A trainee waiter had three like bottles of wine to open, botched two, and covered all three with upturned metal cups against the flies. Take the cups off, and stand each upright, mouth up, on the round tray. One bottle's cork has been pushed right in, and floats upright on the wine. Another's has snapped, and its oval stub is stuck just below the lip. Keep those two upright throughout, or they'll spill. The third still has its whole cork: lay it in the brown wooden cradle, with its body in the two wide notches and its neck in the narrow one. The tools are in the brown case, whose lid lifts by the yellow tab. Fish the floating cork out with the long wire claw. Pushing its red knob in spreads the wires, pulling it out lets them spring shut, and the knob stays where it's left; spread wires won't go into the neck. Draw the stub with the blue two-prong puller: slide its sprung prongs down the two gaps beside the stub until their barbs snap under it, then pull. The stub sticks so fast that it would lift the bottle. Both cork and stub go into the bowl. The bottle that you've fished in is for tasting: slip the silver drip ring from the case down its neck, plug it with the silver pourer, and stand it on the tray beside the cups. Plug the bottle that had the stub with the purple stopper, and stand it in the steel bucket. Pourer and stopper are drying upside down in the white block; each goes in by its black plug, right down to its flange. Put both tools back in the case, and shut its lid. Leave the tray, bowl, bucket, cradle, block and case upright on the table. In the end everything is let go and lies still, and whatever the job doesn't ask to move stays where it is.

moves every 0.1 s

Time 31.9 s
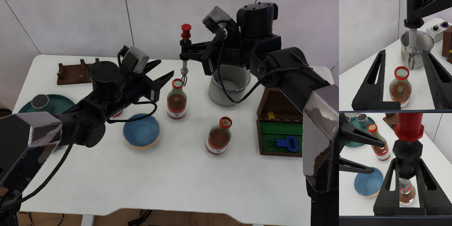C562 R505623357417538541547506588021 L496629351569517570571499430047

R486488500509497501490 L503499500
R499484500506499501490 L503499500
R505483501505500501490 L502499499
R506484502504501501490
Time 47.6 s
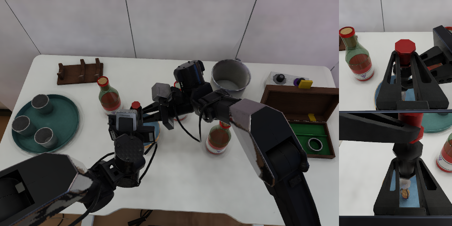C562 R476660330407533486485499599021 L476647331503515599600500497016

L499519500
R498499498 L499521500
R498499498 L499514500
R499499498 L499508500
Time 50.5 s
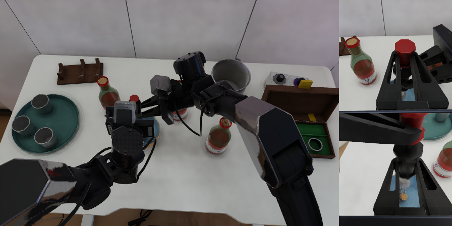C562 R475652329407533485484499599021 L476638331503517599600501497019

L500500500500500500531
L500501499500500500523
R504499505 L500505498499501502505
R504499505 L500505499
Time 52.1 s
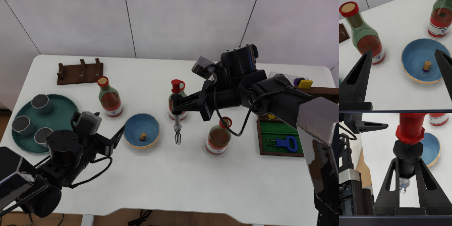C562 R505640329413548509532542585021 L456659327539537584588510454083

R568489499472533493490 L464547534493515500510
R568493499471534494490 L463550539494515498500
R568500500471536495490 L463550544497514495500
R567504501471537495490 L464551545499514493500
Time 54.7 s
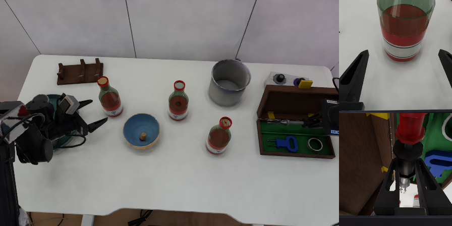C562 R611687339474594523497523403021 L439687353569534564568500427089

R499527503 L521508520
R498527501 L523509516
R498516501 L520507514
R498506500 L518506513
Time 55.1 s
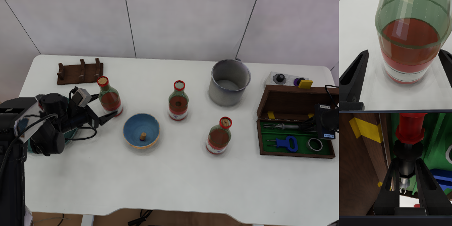C562 R611695339473594521496521402021 L446689360569534564568500427089

R498501500500499501514 L512505507
R498501501500499501510 L506503502
R498501500500499500507 L503503500499500500460
L503502500499500500460
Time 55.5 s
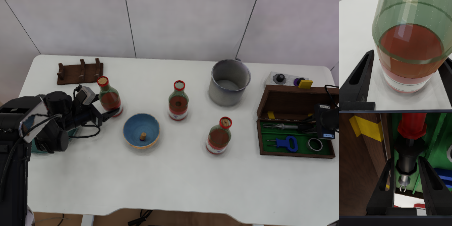C562 R610695339472594522496521402030 L448689361569534564568500426071

L503502499499500500460
L502502500499500500460
L502502500499500500460
L502502499499500500460
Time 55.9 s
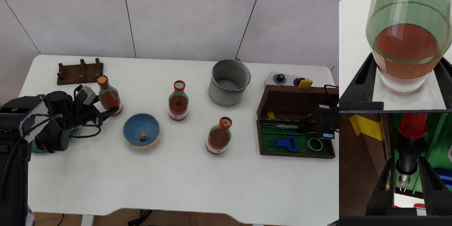C562 R610695339472594522497522402030 L448690361569534564568500426066

L501502499
L501502499
L501502499
L501502499
L501502499
L501502499
L501501499
L501502499
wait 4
R500485497 L499489501499499499490
R500469493501499500500 L498477503497498498490
R502463493511487496500 L494474512492494494490
R504466496520476492500 L489474521489489491490
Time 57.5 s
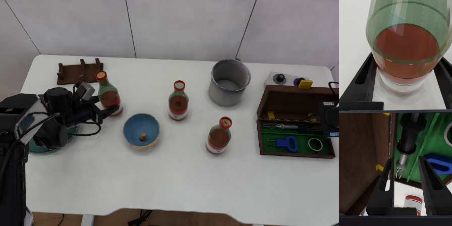C562 R610685338473593526513531406030 L448688362568540562572484432066

R505479490524469488506 L483473534485483486490
R506489487528465485506 L481471541481479482490
R507498484528464481515 L478469544482476481490
R508503482527465478512 L478467543483475481490
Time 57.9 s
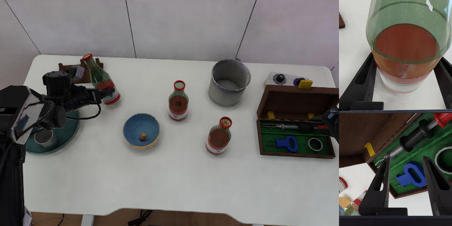C562 R612682334476584548567551446043 L443686374558549565579446471066

R508507482526466475516 L479468541483475481490
R509509482525468473511 L479469540484474480490
R508511483524470472506 L478473537485473480490
R507512484523471470500 L478476535486473480490
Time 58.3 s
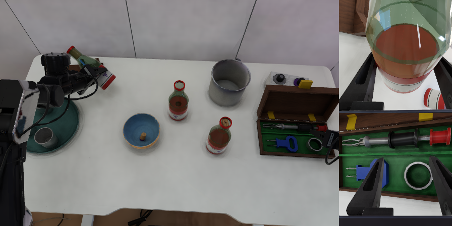C562 R615684329480571567597523505056 L437682386546557568560424523066

R505510487517479476500 L476478533486472480490
R503509489511487483500 L475480532487471480490
R501506494505494492500 L472483531489471480490
R500503497 L471486529490470480490
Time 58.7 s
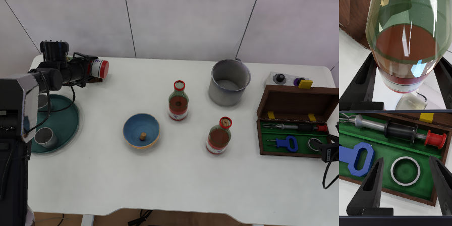C562 R616687326483566573597500523056 L428683396533566568511426566066

L474488523494476485490
L478487519498483490490
L486483514502491495490
L490480511505497499490
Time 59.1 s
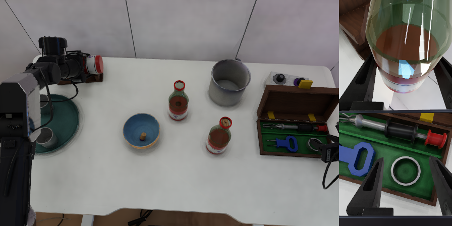C562 R616687326483566573597500523056 L424685399529568568494431572066

L493479508506499501490
L493479508506499501490
L493480507506499500490
L494479507506499500490
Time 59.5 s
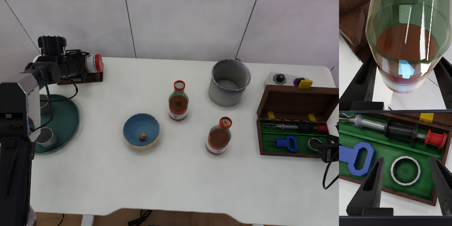C562 R616687326483566573597500523056 L423684400528567569494429571066

L494482506505499501490
L497489503503500501490
L499495502
hold
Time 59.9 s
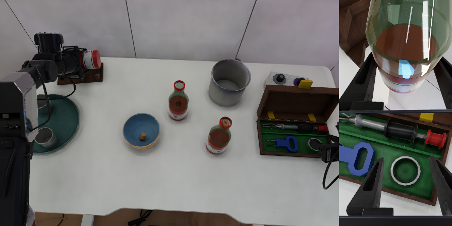C562 R616687326483566573597500523056 L423680401528565571494427568066

hold
hold
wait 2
R500513499 L500509502
R500525499 L500517503500498500490
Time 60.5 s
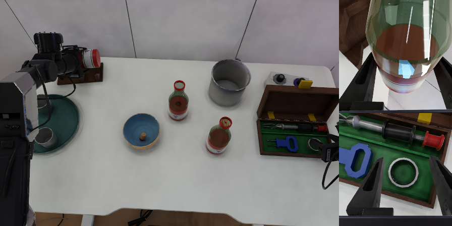C562 R617688327483565574597499523056 L422681401527564572494426567066

R499530497 L500522502
R498527497 L502523499
R499514499 L502520499
R499505499 L502517499
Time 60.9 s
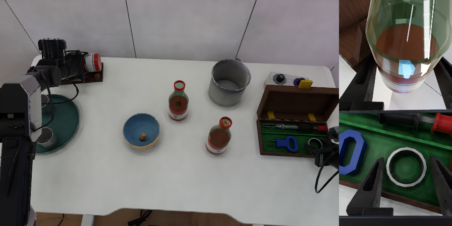C562 R616697326483566573597500523056 L422687402526564573493426567066

R499501499500500500460 L502511499
R499501500500500500460 L502507498
R499501499500500500460 L502506498499500499514
R500500500500500500460 L502506498499500499512
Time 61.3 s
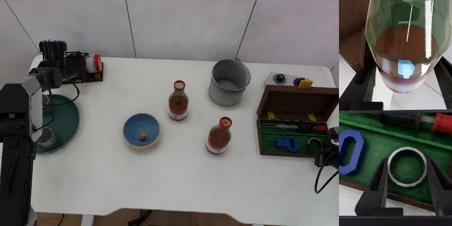C562 R616697326483566574597500523045 L422688402526563573493426566071

R500500500500500500460 L502506498498500500509
L502507497
L502507497
L501506498
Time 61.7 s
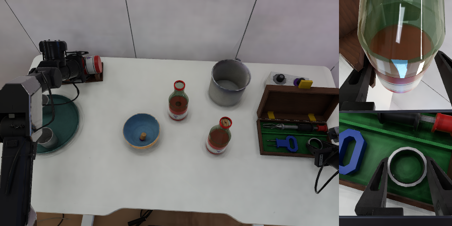C562 R616697326483566574597500523045 L422688402526563573493426567077

L501505498
L501504498
L500503499
L500503499
L500502499
hold
R500485500 L501494492
R500471500 L502486484
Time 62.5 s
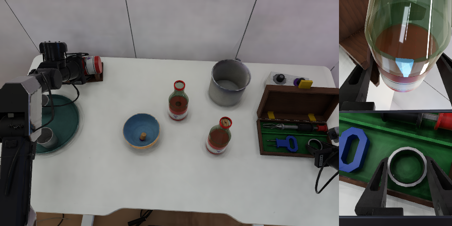C562 R616695325482567572597502523045 L422689400526564572493427568077

R493462504501497499490 L505477477501504501500
R486461508502494498490 L507472475503509504500
R469465512502489499490 L514475475507523510500
R458466516502486499490 L520479477510536515500
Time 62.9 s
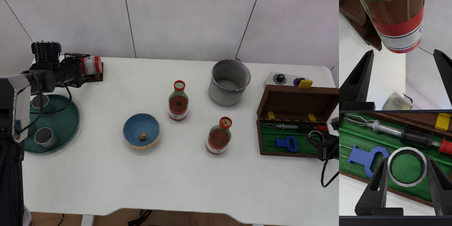C562 R608682327475567570595502531045 L427679391537562569518422560077

R448466520502486499490 L528481478514540517500
R444465521502487499490 L532481478516541516500
R441466521502487499490 L540480477520542514492
R441466522502488499490 L547481477522542513492
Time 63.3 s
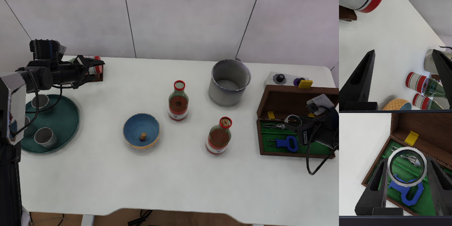C562 R587671335463566566588502548045 L440673381562557554560422514071

R440468521501489499490 L553481477525541511489
R439469521502489499490 L555481476527540508493
R438471520502489499490 L556482476530539506490
R438472520502490500490 L556483476531539504493
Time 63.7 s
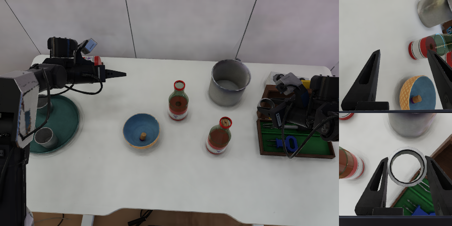C562 R564660343455566560581501559045 L461665371582547533557438447059

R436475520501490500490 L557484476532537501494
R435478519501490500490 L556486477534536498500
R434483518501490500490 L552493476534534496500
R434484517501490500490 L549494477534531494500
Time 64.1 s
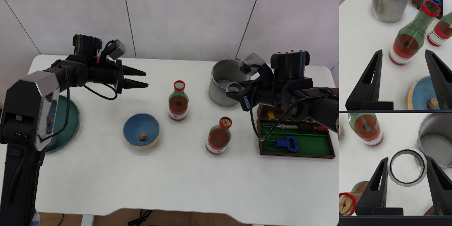C562 R539652350447565554572501569045 L482659362594533508516477404055

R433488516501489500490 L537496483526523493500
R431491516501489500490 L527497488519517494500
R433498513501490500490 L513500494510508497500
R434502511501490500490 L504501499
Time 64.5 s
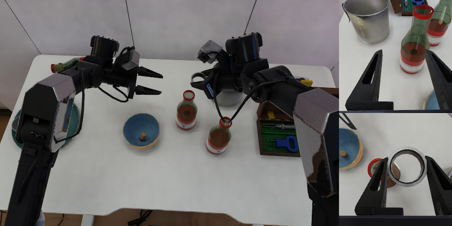C562 R514649356440565547562500579045 L491658357596526496495500400055

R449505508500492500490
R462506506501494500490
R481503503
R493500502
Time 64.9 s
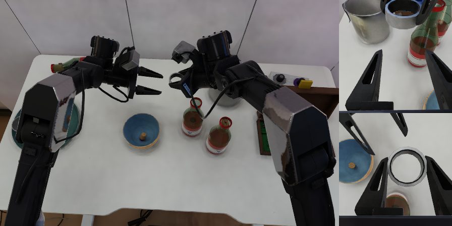C562 R501652357437565542556501583045 L491658357596526496496500400055

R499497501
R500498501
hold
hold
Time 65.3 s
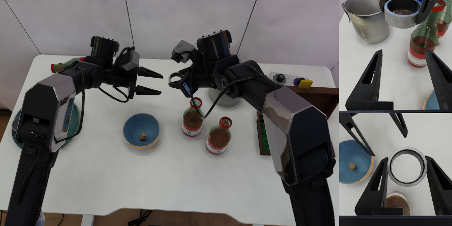C562 R501652357437565542556500583045 L491658357596526496496500400055

R505497494497510498490
R510496487494519496490
R510493479494527495490
R509492477494533495490
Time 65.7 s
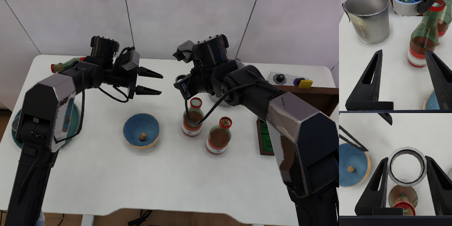C562 R506650354458572555581502559045 L491658357596526496496500400055

R509495478497534496490
R510498480501535497490
R513503481505534499490
R514505480507531500490
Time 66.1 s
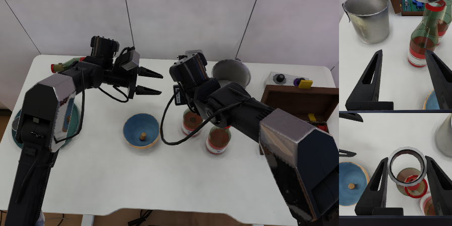C562 R512649348494570571600500509045 L491658357596526496496500400055

R514506483507523500490
R511506486506515500490
R506504492503507500490
R502502496
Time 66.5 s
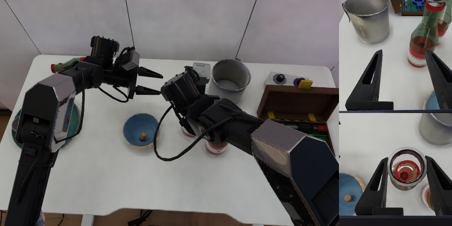C562 R516651343508566575599500490045 L491658357596526496496500400055

hold
hold
R501504497
R501510496
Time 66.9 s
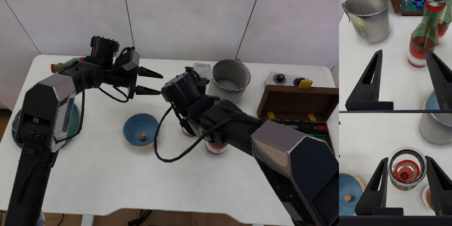C562 R516652343507565575599500490045 L491658357596526496496500400055

R501508496
R501504497
hold
hold
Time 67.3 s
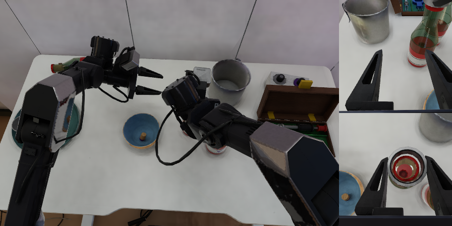C562 R517654342508566575599500490045 L491658357596526496496500400055

hold
R500505500
R499510500
R500519499
R500524499
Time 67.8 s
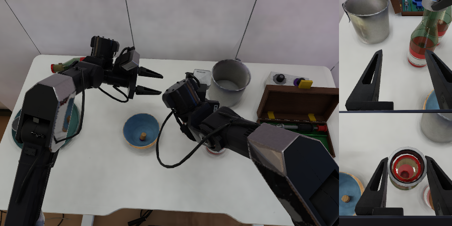C562 R516656342507564576599501490045 L491658357596526496496500400055

R500528499
R500526499
R500516499
R500507499
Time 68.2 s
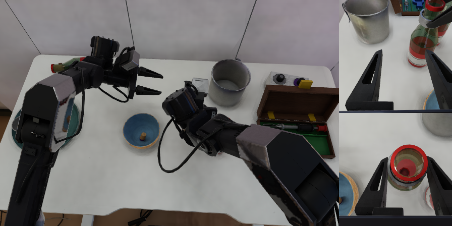C562 R517664342508565575599500490045 L491658357596526496496500400055

R500503500500499500519
R500503500500499500519
R501503499500500500516
hold
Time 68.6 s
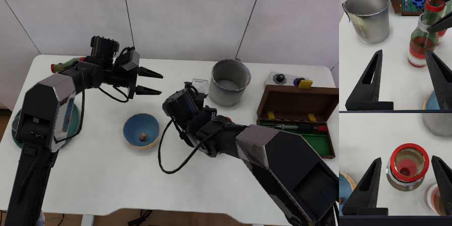C562 R517665342507565576599501490063 L491658357596526496496500400055

hold
hold
hold
R499490488
R499479477
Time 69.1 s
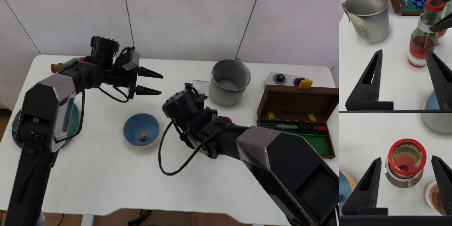C562 R517663340508565575599500490063 L491658357596526496496500400055

R503464469497502502500 L511500490500503500500
R510456467494505503500 L522501481500506500500
R524455470490509506500 L535502469499509500500
R534457474488512509500 L544500462500510500500
